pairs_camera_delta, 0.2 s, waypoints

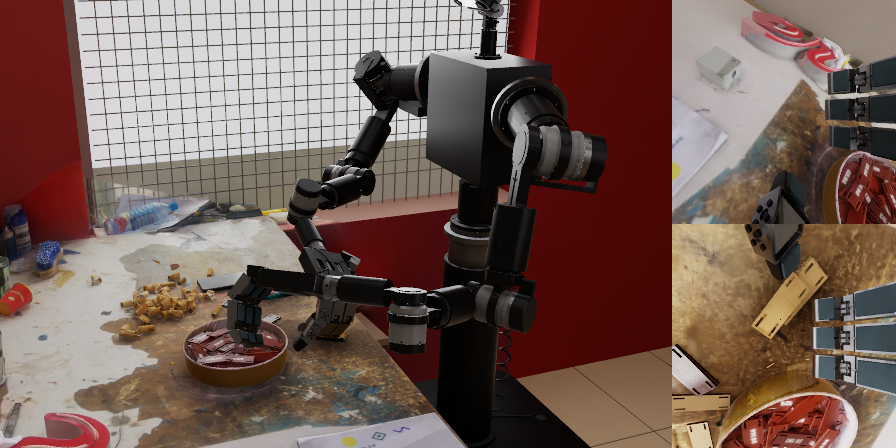R -14 236 1838, -31 84 44, 29 -36 89, 42, tips -112 -63 132, -110 -113 134, -85 -131 133, -61 -149 125. L -109 231 1518, -12 99 -4, -97 -13 -19, 58, tips -112 60 135, -120 128 137, -94 145 136, -70 163 128. Camera 887, 0 -94 -34

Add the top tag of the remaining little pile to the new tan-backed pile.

R: position x=+1 y=+1 z=+2 rotation rx=+0.1 ry=+0.1 rz=-0.1 grip=-1 index index_x=+0 index_y=+1 index_z=+0 middle middle_x=+1 middle_y=+1 middle_z=+0 ring ring_x=+0 ring_y=+1 ring_z=+0 | L: position x=+0 y=+0 z=+0 grip=-1 thumb thumb_x=-1 thumb_y=+1 thumb_z=-1 index index_x=+0 index_y=+0 index_z=+0 middle middle_x=+0 middle_y=+0 middle_z=+0
